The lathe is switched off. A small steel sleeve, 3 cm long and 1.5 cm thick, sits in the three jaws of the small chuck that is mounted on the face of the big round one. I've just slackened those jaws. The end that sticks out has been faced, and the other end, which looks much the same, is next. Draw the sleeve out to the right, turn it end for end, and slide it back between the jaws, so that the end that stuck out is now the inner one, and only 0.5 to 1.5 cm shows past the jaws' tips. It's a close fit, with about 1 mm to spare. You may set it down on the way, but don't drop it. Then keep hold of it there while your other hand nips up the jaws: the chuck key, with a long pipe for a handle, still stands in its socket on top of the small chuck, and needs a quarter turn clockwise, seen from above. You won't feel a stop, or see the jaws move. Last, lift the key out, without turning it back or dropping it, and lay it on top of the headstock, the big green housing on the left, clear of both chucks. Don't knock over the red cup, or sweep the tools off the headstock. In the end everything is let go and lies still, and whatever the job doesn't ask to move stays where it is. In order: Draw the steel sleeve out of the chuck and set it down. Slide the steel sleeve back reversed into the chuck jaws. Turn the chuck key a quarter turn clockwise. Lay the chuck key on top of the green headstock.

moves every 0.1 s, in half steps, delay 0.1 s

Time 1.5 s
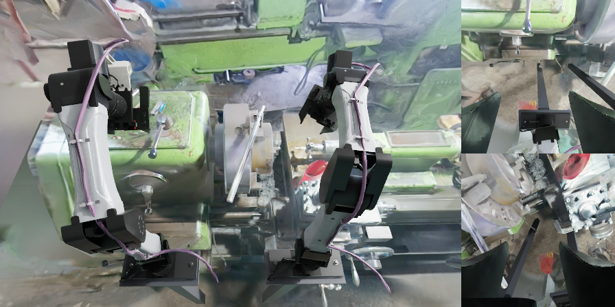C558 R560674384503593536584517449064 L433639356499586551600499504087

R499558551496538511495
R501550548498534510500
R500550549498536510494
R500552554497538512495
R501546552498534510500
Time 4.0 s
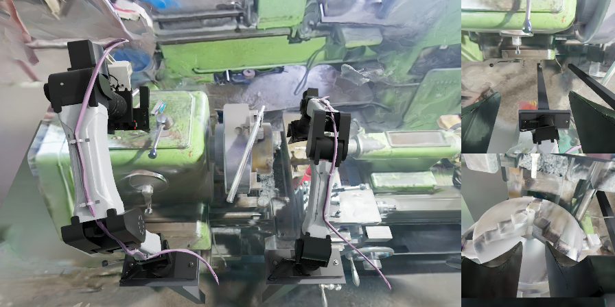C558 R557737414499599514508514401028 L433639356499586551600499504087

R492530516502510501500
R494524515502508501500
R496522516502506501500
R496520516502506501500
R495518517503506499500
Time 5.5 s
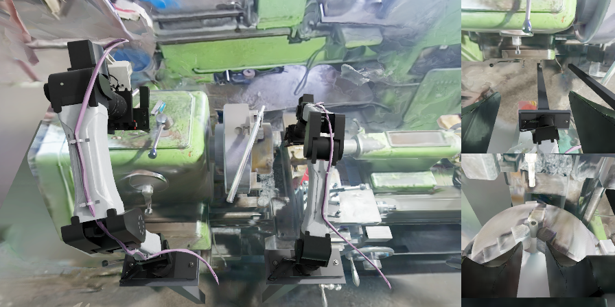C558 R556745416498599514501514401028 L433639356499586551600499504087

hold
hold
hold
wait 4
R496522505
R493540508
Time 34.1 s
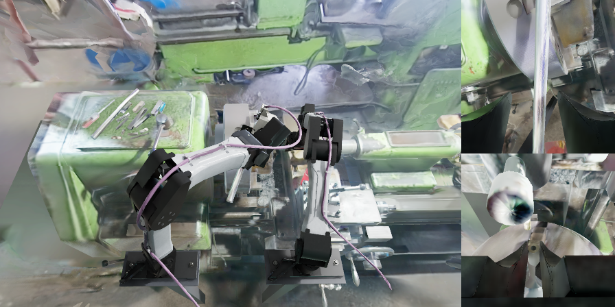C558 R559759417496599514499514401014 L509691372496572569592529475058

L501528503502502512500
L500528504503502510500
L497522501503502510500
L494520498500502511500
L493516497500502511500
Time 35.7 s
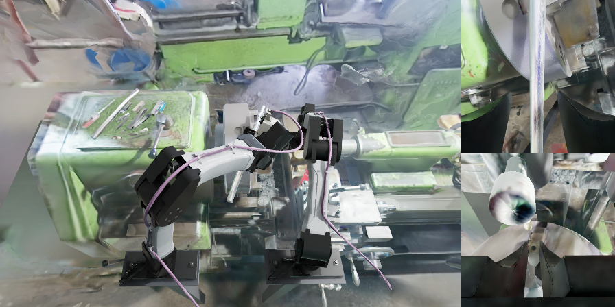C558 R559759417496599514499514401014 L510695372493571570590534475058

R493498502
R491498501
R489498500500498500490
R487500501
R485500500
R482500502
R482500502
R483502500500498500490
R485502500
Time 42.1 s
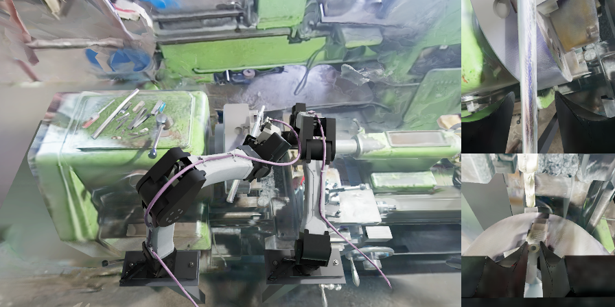C558 R552759417496599514501514401014 L510702373495565576589537474048

L478522506506498511500
L479518509505498509491
L481512510506496507491
L479514511504496506494
L477516510504496506500
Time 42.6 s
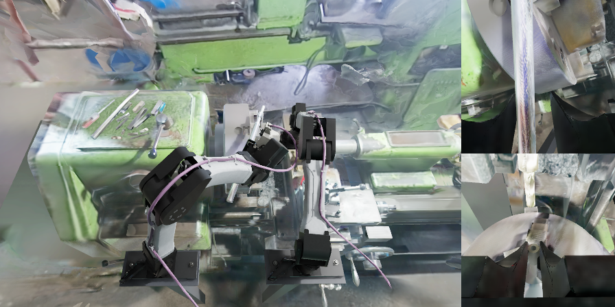C558 R552759417496599514501514401014 L509707373494564577588540473039

L479516511505496504500
L479520511
L479516509
L482510508
L484504507
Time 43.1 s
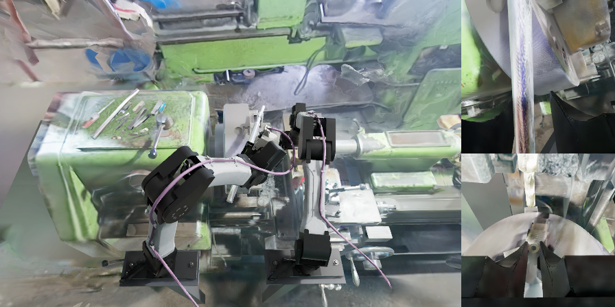C558 R552759417496599514501514401014 L508709374493563577587541474038

L486502507
L487502506
L491500505
L495498502
L497498503
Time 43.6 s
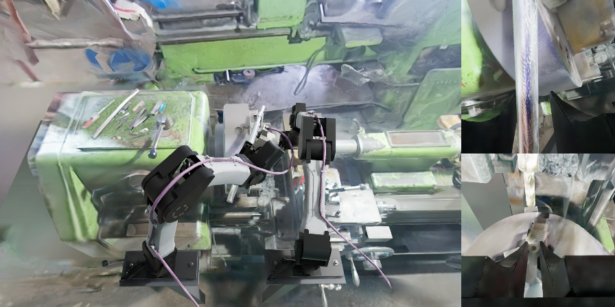C558 R552759417496599514501514401014 L506710374492563577587542475038

hold
hold
hold
hold
L501492498500500500494
L501482496500500500494
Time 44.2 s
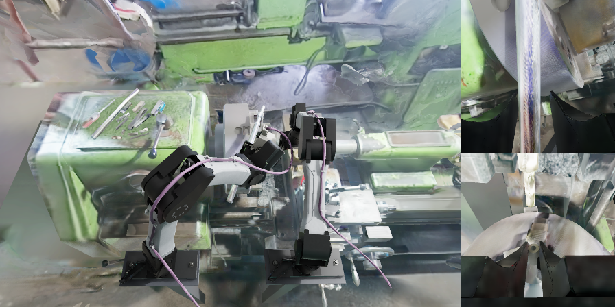C558 R552759417496599514501514401014 L506710375491562578587542476036

L503482497500500500488
L506482500501500498488
L510480502501500496488
L509478504502500494488
L512480503502500494489
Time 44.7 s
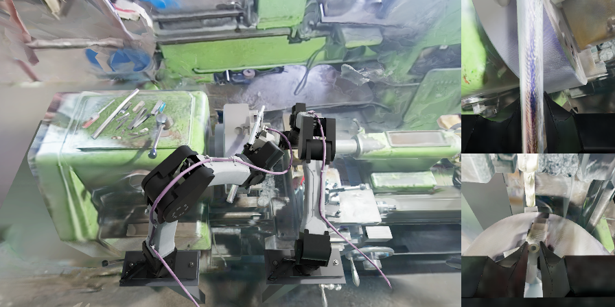C558 R552759417496599514501514401014 L505710374489563577586545476019

L514480503502502494490
L514480503502502494494
L511480504502502494494
L488476519501516498494
L466470532501530503504
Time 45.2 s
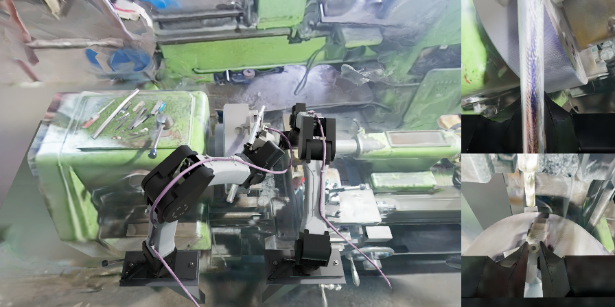C558 R552759417496599514501514401014 L504710374490564576586545475019

L449470542502546507500
L442472548505552510500
L440474554507554514500
L443476557511556515500
L448478561514558514500
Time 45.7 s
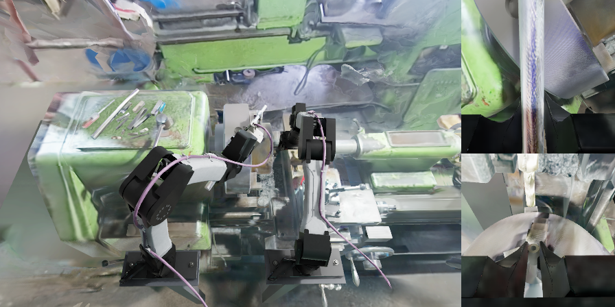C558 R552759417496599514501514401014 L493708383510565575575545451019

L453478563515558512500
L464476565517560511500
L471476568518562509500
L474480571520560510500
L478480577520560508500
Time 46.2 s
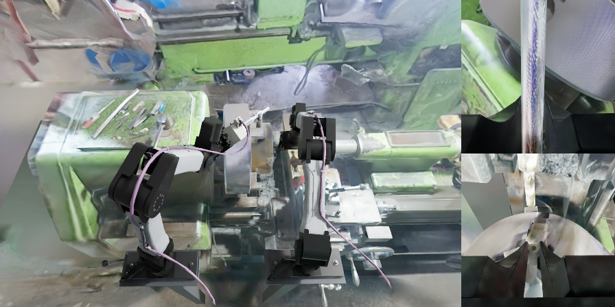C558 R552759417496599514501514401014 L483708394531563571554550432019

L485476587523562507500
L490472591524562505500
L497470594526562504500
L502472593527562502500
L508474594528564500500
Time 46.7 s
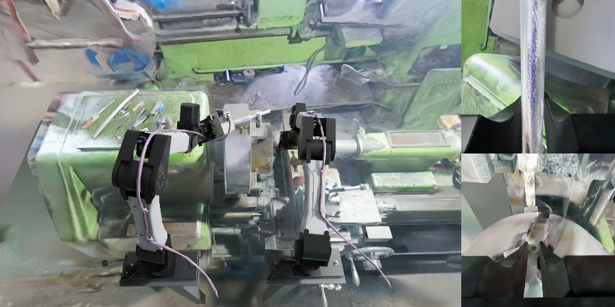C558 R552759417496599514501514401014 L477708409552561560528555421019

L515472592529564498500
L526468592530564495500
L531474590530564495500
L529476563526548493500
L534476554527546491500
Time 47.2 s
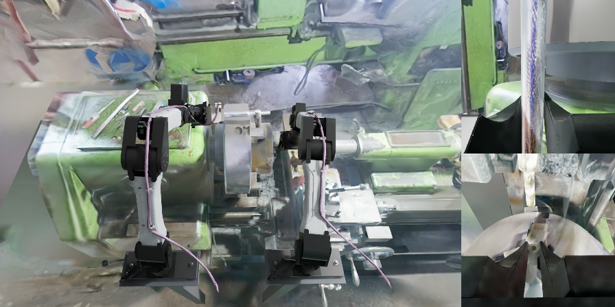C558 R552759417496599514501514401014 L477708426569557545503560420019

L537474549523544490500
L538474551523544490500
L535474536523536490500
L535474531522532487500
L535476527520532487500
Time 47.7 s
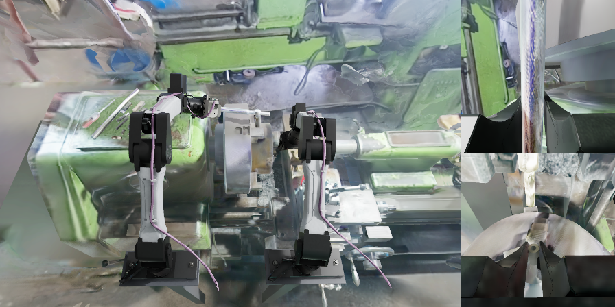C558 R552759417496599514501514401014 L479708433575556536490563423019

L535478527519532486500
L534478522519530486500
L533478520517528485500
L534480518517526485500
L534480518515526484500
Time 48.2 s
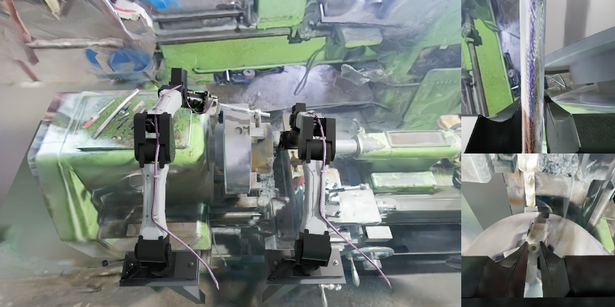C558 R552759417496599514501514401014 L481707437579555529483565426019

L530480516515524484500
L528480511515520484500
L526480504515516484500
L525480501512514485500
L523482501510514485500
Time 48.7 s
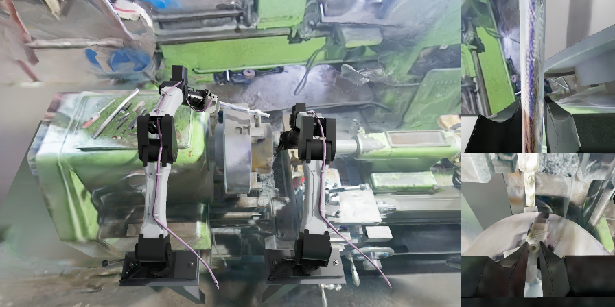C558 R552759417496599514501514401014 L482707439580554527480566428019

L523480501510514485500
L522480500510512487500
L520482499507510488500
L517484496504508489500
L515486495502506490500
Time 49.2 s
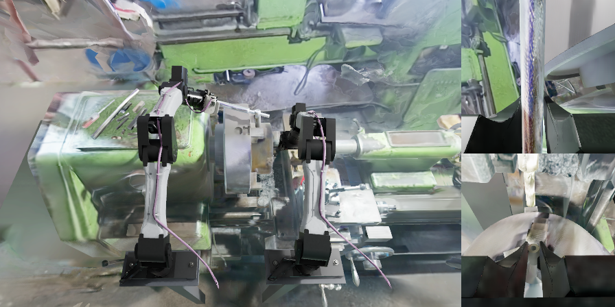C558 R552759417496599514501514401014 L483707440582550526479570431019

L513486494499504491500
L511490494498504495500
L509492495496502494500
L506494496
L506494496
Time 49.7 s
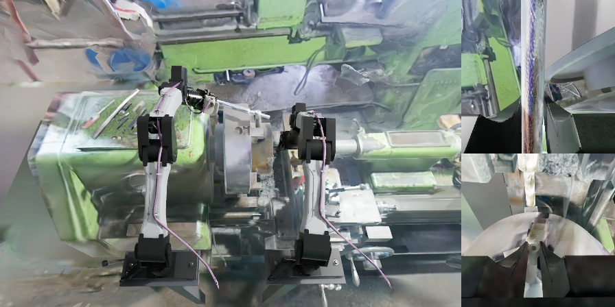C558 R552759417496599514501514401014 L484706440584548525479572434019

L506494496
L503500499
L498506499
L498506499
L496510500497498497500
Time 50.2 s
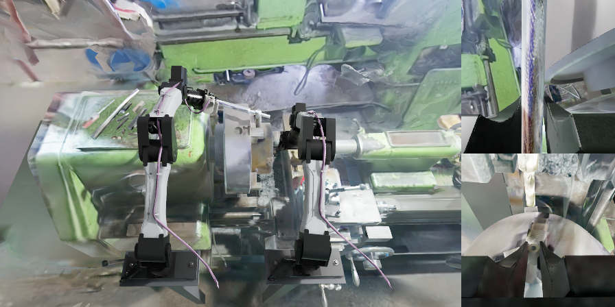C558 R552759417496599514501514401014 L484706440585547525480572433019

L492514503
L493516502
L490518503
L490520505496498499500
L490520505
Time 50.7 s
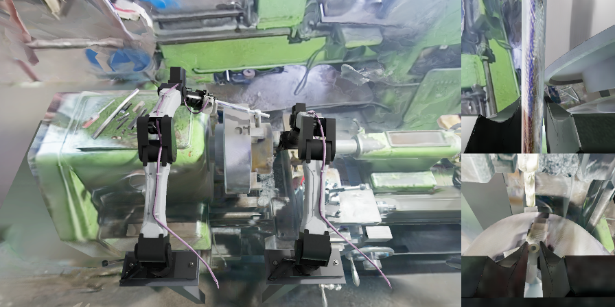C558 R552759417496599514501514401014 L483707440586545524482571433019

L487522506
L483526504
L483528504495496502500
L482526502495494502515
L482526502494494504515
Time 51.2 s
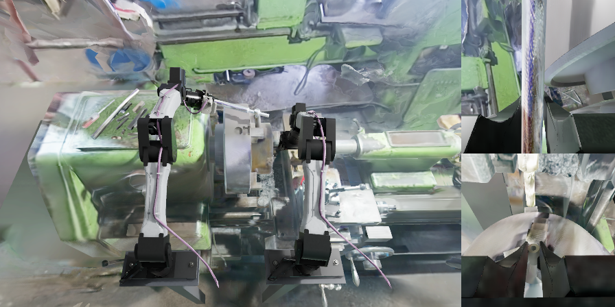C558 R552759417496599514501514401014 L484706441588542523483573434023

L480530501495494507511
L473542504494490515500
L471546503493488517500
L473544504493490517500
L481542499494490515500
L486538497494492515500
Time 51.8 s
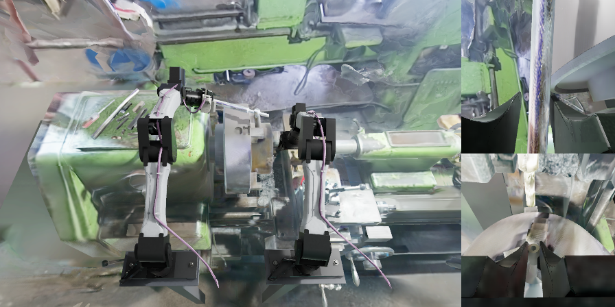C558 R552759417496599514501514401014 L485706441590539522485573434034

L492530493495492513500
L496508494497494512500
L497504492496494511500
L500502489496494511500
L501502492496494511500
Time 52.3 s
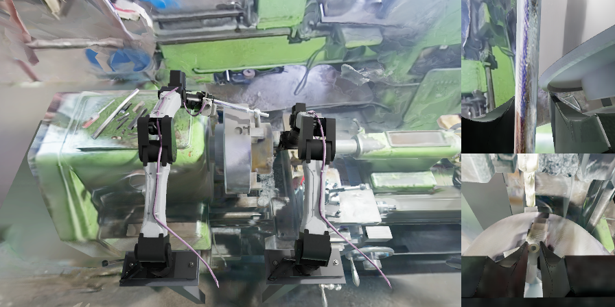C558 R552759417496599514501514401014 L485708439589540522484572433034

L504500491496494511500
L509500488496496509500
L514498486496496509500
L519494486496496509500
L521494485496498509500
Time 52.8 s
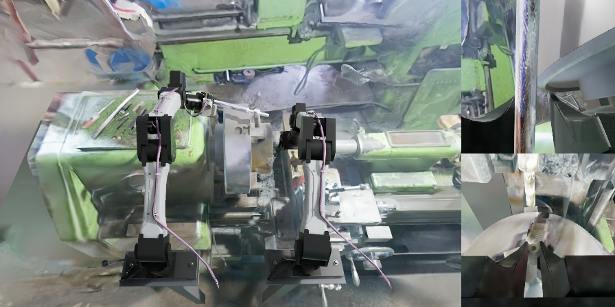C558 R552759417496599514501514401014 L485708438589541522485571432034

L522494483497498507500
L515496489499498508500
L513494490497496507500
L515494489497498507500
L519492486497498507500
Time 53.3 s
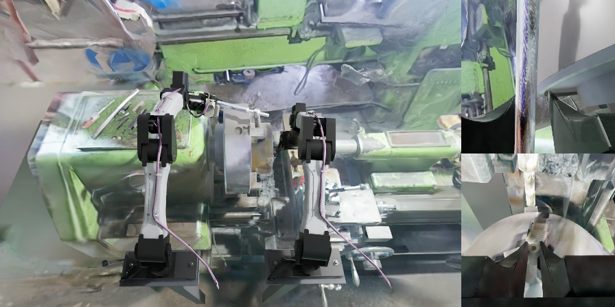C558 R552759417496599514501514401014 L487707436589540521484571431034

L521492485499498508500
L521490485499498508500
L519492486499498508500
L517492490499498508500
L520494488499498508500
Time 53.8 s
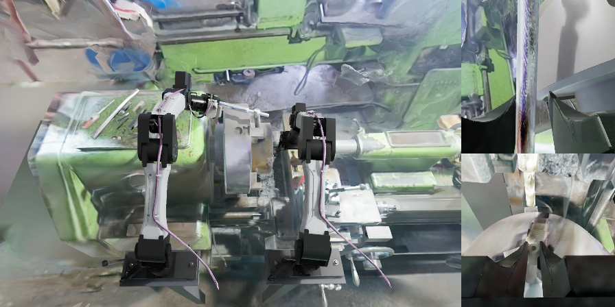C558 R552759417496599514501514401014 L490706434589541521484570431034

L525492486500498506500
L530490484500498506500
L533490483498500506500
L538490481496502505500
L543490478
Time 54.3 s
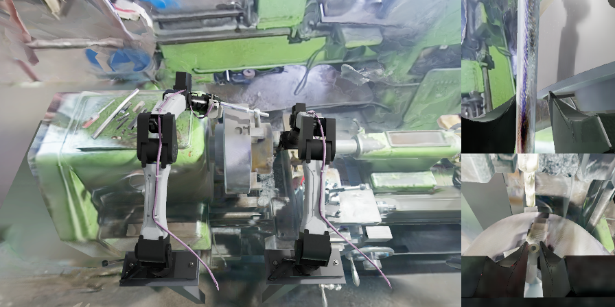C558 R552759417496599514501514401014 L490706434588542523484570431034

L548488476
L553488476
L555488475497506501500
L560486472498508499500
L566486470498510499500
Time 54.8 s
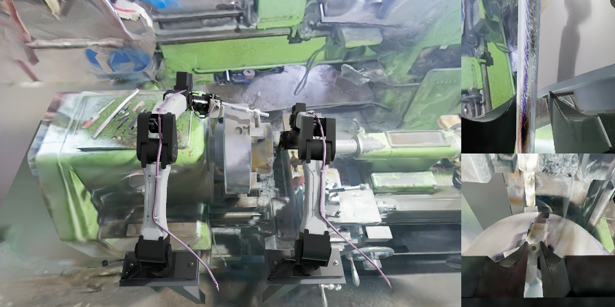C558 R552759417496599514501514401014 L490706434586544525485570430034

L571486468498510499500
L576484466499512497500
L577484464499512497500
L577484464497514497500
L577484464497516497500
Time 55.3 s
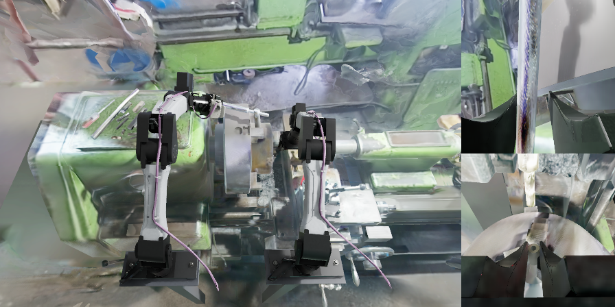C558 R552759417496599514501514401014 L490706434585545527486570430034

L577484464498516495500
L577484464498516495500
L577484464498516495500
L577484464498516495500
L577484464498516495500
L577484464498516495500
L550488477499512497500
L521492489501506498500
L497494501500502500500
L497496503
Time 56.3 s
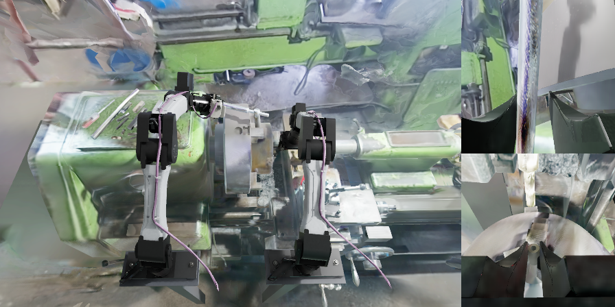C558 R552759417496599514501514401014 L490706434585545527486569429034

L503488503504510500494
L506490502506516502494
L514500501507514505500
L519512501509510506500
L524512499507506505500
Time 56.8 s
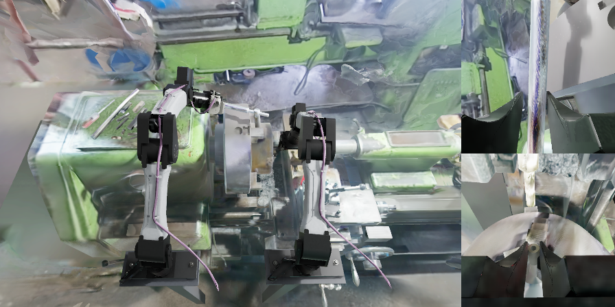C558 R552759417496599514501514401014 L492701432588543520483569429029

L535510494505504504500
L542510491505504504500
L547512484503504503500
L540508481
L518502488
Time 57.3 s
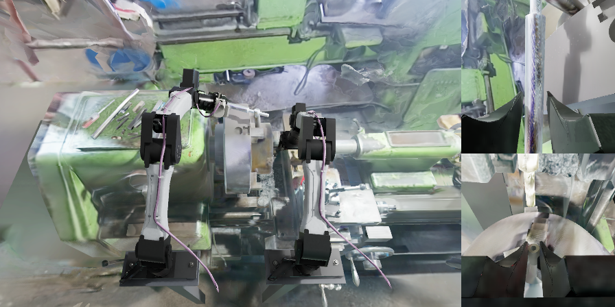C558 R552759417496599514501514401014 L499704431589542518481570432029

L509492495500496504500
L509488493500496504500
L514488491500498506500
L519488490500498506500
L519488490502498505500
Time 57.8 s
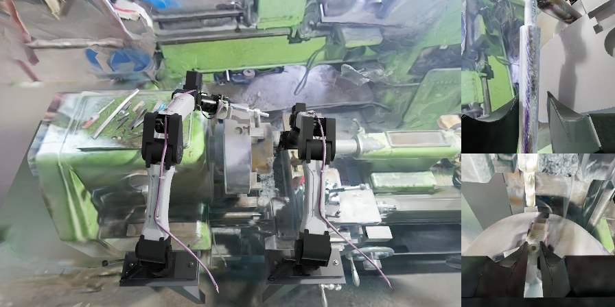C558 R552759417496599514501514401014 L500704430589541517481570431029

L511488494502496507500
L503488497502496507500
L501490498502496507500
L500488500503496508500
L500488500503496508500
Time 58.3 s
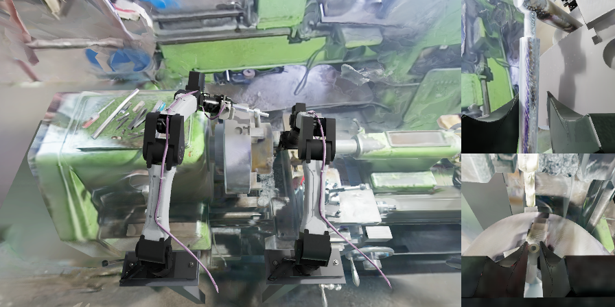C558 R552759417496599514501514401014 L502703429590541517481570431029

L500490500502496507500
L497496501502496505500
L496504500
L496508500
L499504504
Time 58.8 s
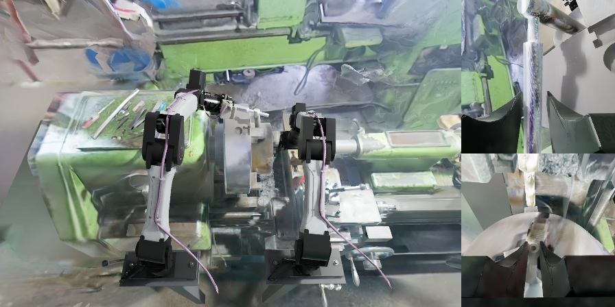C558 R552759417496599514501514401014 L502702429588544519480570431029

hold
hold
hold
hold
hold
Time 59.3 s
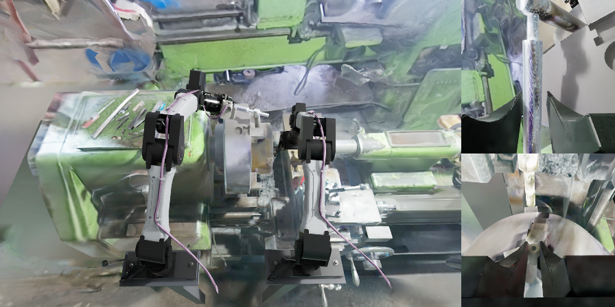C558 R552759417496599514501514401014 L502702429588544519480570432029

L499502504498502499494
L497504507498502499494
L498502510500502500473
L498506510503502499476
L498506510503502499480
L498508510503502499480
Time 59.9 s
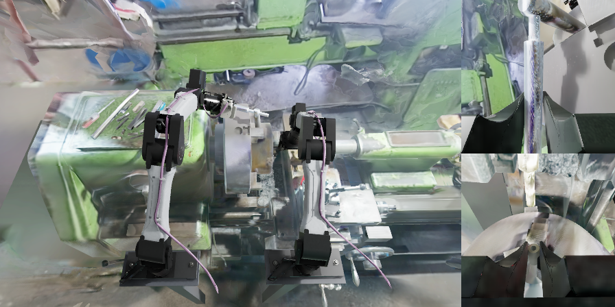C558 R552759417496599514501514401014 L502702429588545519480569431020

L498506510503502499480
L502498512505502498490
L505490510509502499490
L508484512512504498490
L512476513513504499490
L514468514518504498490
L518460514520506499490
L522452515524506499490
L524444516526508500490
L526438517528508500490
L529430518532508500490
L530424516530508499490
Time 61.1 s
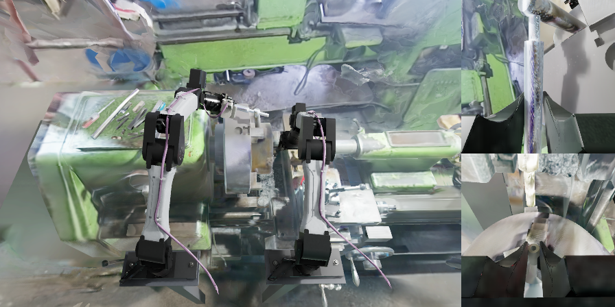C558 R552759417496599514501514401014 L502701429587545519479569431020

L528418515530508499490
L529412514529508498490
L529404514529508498490
L527398513529510497490
L525392512529510497490
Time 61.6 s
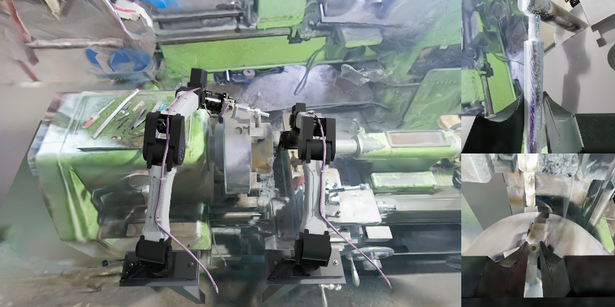C558 R552759417496599514501514401014 L503701430586547520478569431020

L525394512530510495490
L523396513529510492490
L521398513530510490490
L521396513530510490490
L522398511528510489490
L522396511530510490490
L519400512528510489490
L520402510527510491490
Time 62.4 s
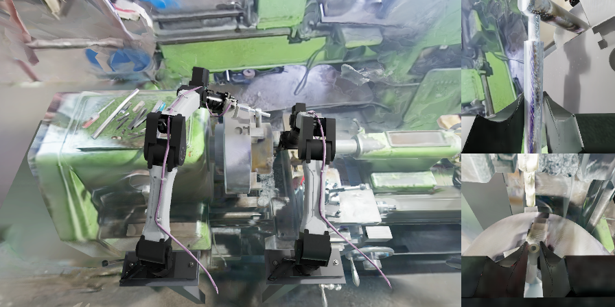C558 R552759417496599514501514401014 L503701430585548520476570432021

L518406509525510491490
L513418505521508491490
L508442501512506492490
L500484494
L494530493488498502490
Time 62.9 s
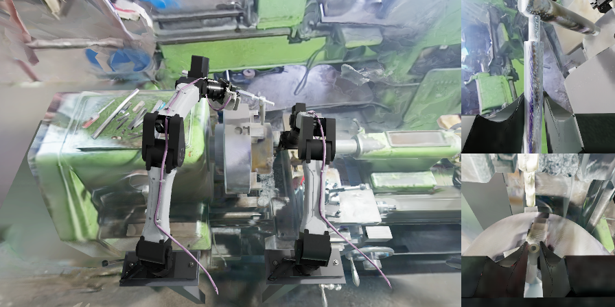C558 R552759417496599514501514401014 L507681432590538522478582448020

L491560496483496504490
L490562498484494507490
L491558501487494506490
L491556501487494506490
L492554499487496506490
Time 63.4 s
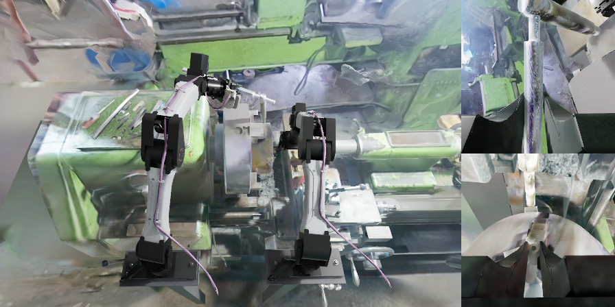C558 R552759417496599514501514401014 L507682432589539522478581446020

L494546500490496505490
L496536500493498502490
L498524499
L499506502
L499494502
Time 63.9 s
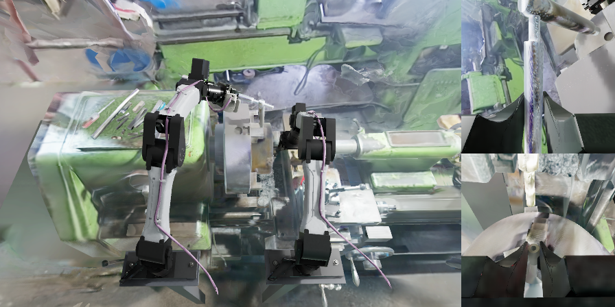C558 R552759417496599514501514401014 L506689431588543521477577441020

L499490502
L502490501
L502492501
L501492498
L501494498
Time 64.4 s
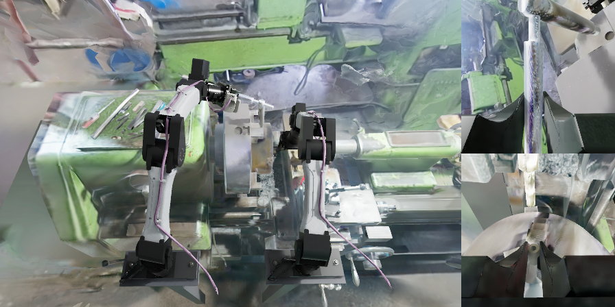C558 R552759417496599514501514401014 L506689431588542522477578442020

R500500500500500500518 L496466500500486500490
R500500500500500500518 L491438501499470502490
R500500500500500500515 L479412498496454505490
L477372499500446506490
R509486499 L472350506509444506490
R516472498 L462354509512442503490
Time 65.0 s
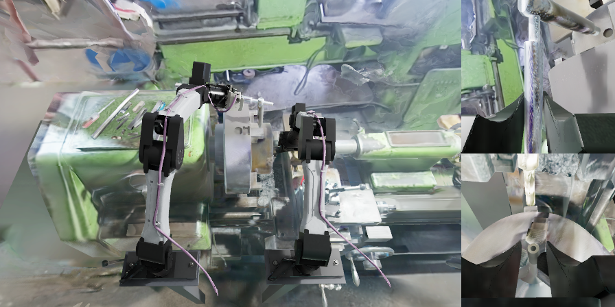C558 R551759417496599514501514401031 L503685431580547537488573433020

R523446496 L445388508509440504490
R531422497 L431426507505436504490
R535394499 L424454508502436505490
R541370505510500497500 L423462510504436506490
R539378509512500498500 L436454509507446505490
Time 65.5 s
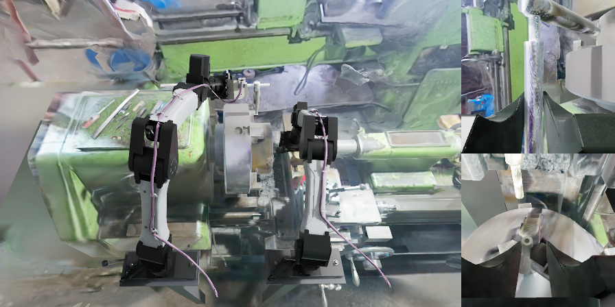C558 R553752414495599510501510400031 L495678432565548559507573432020

R539382505512498498500 L438436510510448506490
R537388493507498498500 L439422508515450506490
R535394488505498498500 L436416509517450507490
R538384491508500497500 L423418510519446507490
R538378491510500497500 L413422513519442507490
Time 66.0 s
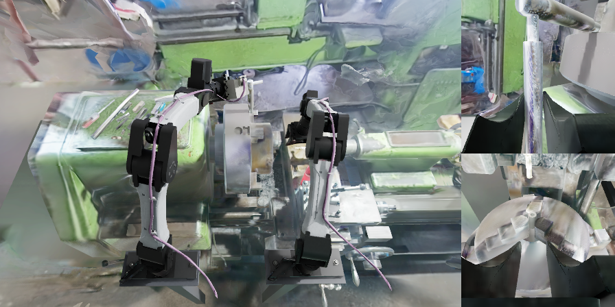C558 R557736413494599511501511401031 L491678432553550568520571432020

R538380491510500497500 L411428512518442509490
R531408497510498497500 L395432510515436510490
R525436501510498497500 L386434506515432510490
R519452505510498497500 L372432503517428511490
R517454507510500497500 L359430502519424512490
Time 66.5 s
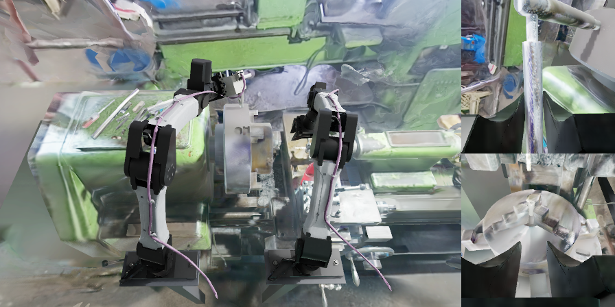C558 R560727412494599511501511401031 L480678433532553579533572439020

R517454507508500497500 L381426502520438510490
R517454505508500497500 L375428500522436511490
R517458507508500497500 L373428495521434513490
R514466508508500497500 L393430492519444512490
R507484505 L383432490517440511490
